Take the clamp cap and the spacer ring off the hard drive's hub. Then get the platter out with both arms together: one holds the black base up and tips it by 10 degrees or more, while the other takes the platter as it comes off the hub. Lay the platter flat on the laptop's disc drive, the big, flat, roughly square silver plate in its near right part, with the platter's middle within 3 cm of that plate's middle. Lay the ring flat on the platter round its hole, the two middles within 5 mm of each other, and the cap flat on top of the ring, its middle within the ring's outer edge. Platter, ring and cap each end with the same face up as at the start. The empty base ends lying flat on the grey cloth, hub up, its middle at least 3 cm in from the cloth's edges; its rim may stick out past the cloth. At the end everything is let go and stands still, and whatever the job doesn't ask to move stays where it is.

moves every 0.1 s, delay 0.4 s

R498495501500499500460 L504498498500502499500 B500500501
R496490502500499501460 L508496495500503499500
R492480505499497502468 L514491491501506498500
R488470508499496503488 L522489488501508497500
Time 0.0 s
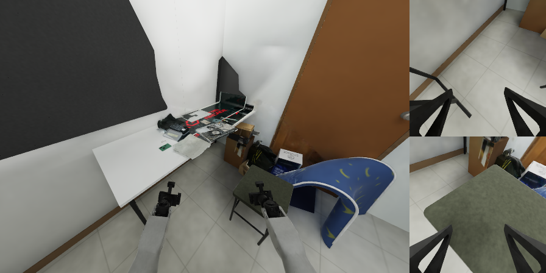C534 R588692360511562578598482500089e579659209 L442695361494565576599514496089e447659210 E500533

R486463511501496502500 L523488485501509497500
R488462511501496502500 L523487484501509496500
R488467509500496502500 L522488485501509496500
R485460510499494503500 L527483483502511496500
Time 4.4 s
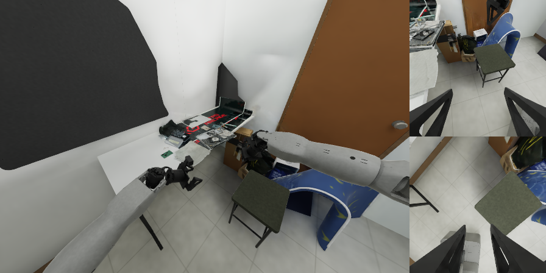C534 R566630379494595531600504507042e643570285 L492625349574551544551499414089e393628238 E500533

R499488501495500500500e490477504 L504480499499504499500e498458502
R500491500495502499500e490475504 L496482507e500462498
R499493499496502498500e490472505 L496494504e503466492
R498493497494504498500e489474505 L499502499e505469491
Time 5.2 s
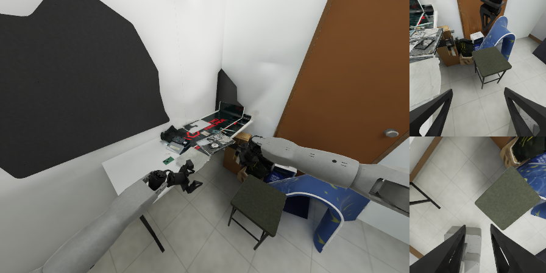C534 R565641381495597523600504504042e638574287 L492632351576550542548500412089e390621239 E500533

R497492497494503498500e487474505 L501502499e508471491
R499487501494501500500e487477503 L504492498500502500500e507468497
R501488500494501500500e487477503 L504490499e507468498
R500491499495502499500e487476503 L501493502e508469496
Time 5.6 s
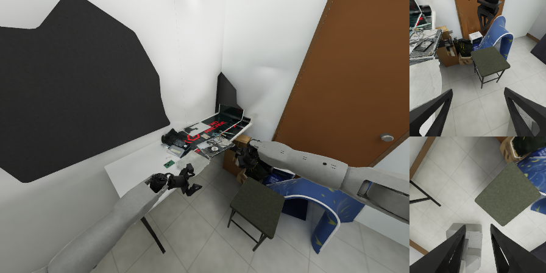C534 R565652380496598518600504502042e634581287 L491641350577550540546500411089e390625238 E500533

R499493498495502498500e486474504 L499499502e510471495
R497492498494503497500e485474505 L500503499e510472494
R498490499495502499500e484476504 L502498498500502499500e510470496
R499491498495502499500e484477503 L502499498e510470496
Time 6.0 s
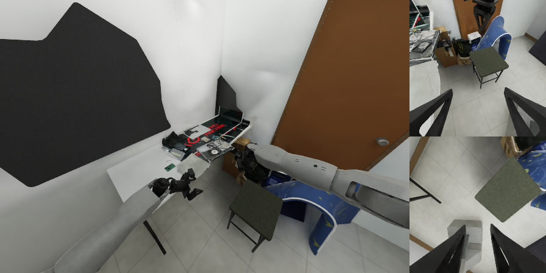C533 R564661382496599512600504501042e629587290 L491650351577550539545500411089e391627237 E500533

R500494496494503498500e484476503 Le511471496
R499489499494501499500e482476504 L501497500500501500500e511470497
R498489499493502499500e481476504 L502498498e511471497
R498492499495502499500e487482503 L501499499e509479497
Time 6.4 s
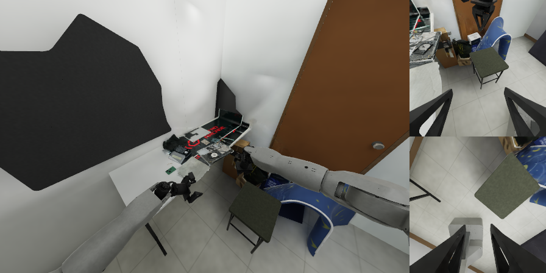C534 R566671382498600508600502499042e627592292 L493660351578550539544500410089e396631236 E500533

R498495497497502498500e493487501 L500502499e507487497
R498495497 L501504497
R499495498e504498499 L501504497e500500499
R501498499e506503498 L500505498e499505499
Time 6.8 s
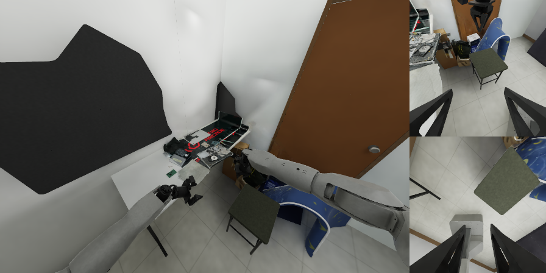C533 R560674381499600502600501495042e616591291 L487663352579550537542500409089e390628238 E500533

R502500499e506505498 L500507499e499507499
R502501499e506506498 L500505499e499507500
Re506506498 L500502499e498507500
Re506505498 Le498507500
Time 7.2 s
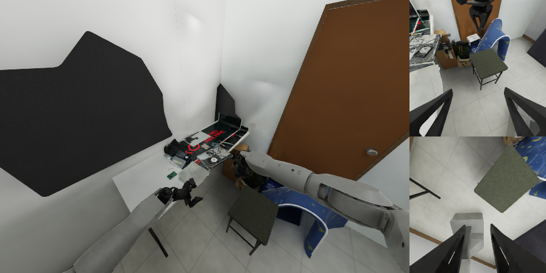C533 R564676384500600500600500495042e618591295 L492667353578550537543500410089e398628238 E500533

Re506505498 Le498507500
Re506505498 Le498507501
Re506505498 Le498506501
Re505505498 Le498506501
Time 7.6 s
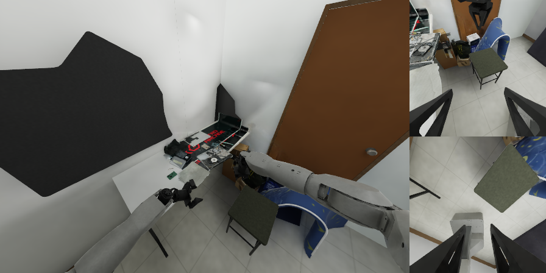C533 R564677383500600500600500495042e618591295 L492669353578550537543500410089e398628238 E500533

B505501500
B510501500
B515502500
B518503500
B519503500
B519504500
B519504500
B519504500
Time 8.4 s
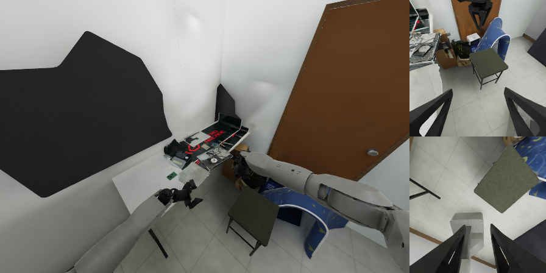C533 R564677384500600500600500495042e618591296 L492669353578550537543500410089e398628238 E500533

B519503500
B519503500
B519503500
B519504500
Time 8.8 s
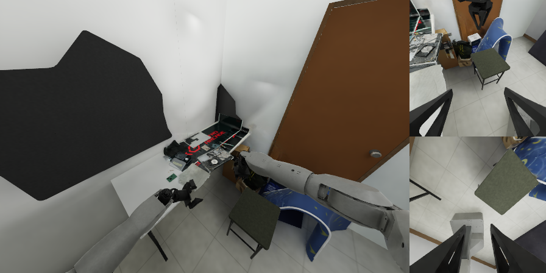C534 R563683384500600500600500496042e617597296 L491675353578550538543500410089e398634237 E500533

B519504500
B519504500
B519503500
B519503500
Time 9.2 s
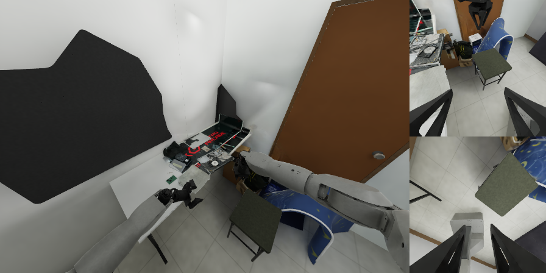C534 R560686383500600500600500495042e615601294 L489678352578550537543500410089e395637236 E500533

B519503500
B520504500
B520504500
B520504500
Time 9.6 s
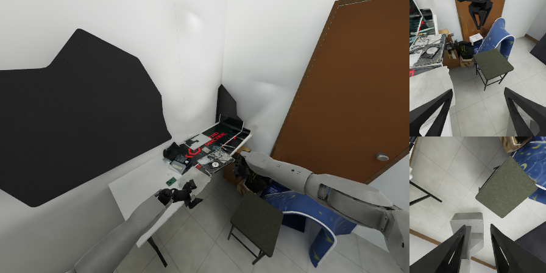C534 R562682383500600500600500495042e617597294 L491674352578550538543500410089e398633236 E500533

B519504500
B519503500
B519503500
B519503500
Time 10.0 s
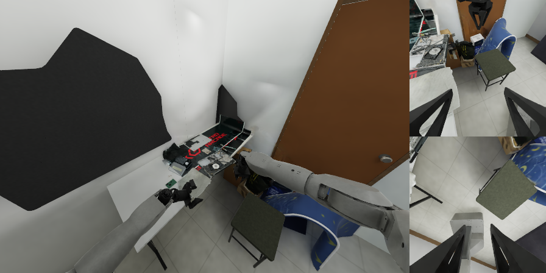C534 R562685382500600500600500495042e616599294 L491677352578550537543500410089e397636237 E500533

B519504500
B519504500
B519504500
B519503500
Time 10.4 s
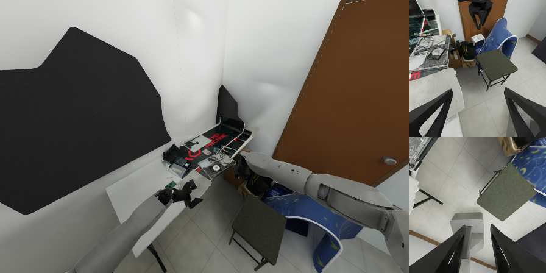C533 R565684382500600500600500496042e620598294 L494676351578550538543500410089e401635235 E500533

B519503500
B519503500
B519504500
B520504500
